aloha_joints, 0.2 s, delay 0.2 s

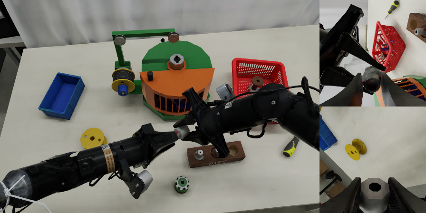R joints 29 81 -52 46 45 48, 231 -40 206, 13 66 -74, -67 -49 -56, 28. L joints -42 78 -25 40 -37 63, 200 -6 217, 39 -88 -26, -11 24 -96, 17. Camera -6 8 716, 51 1 -86, -1 -100 -2
[-0.733, 1.353, -0.431, 0.697, -0.654, 1.094, 0.17, 0.509, 1.409, -0.899, 0.804, 0.791, 0.835, 0.28]

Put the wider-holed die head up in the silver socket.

[-0.732, 1.353, -0.431, 0.698, -0.654, 1.091, 0.35, 0.509, 1.409, -0.899, 0.804, 0.791, 0.835, 0.20]
